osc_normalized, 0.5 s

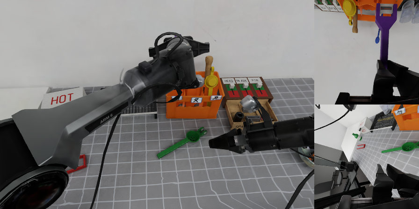R 246 -98 174, 16 84 -52, 41 -54 -74, 20. L 476 -16 310, 94 -8 -34, 6 100 -8, 18. Camera 11 35 589, 66 2 -75, 0 -100 -3

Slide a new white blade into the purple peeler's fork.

[0.000, 0.000, 0.000, 0.000, 0.000, 0.000, 0.59, 0.004, -0.013, -0.076, 0.074, 0.014, 0.007, 1.00]
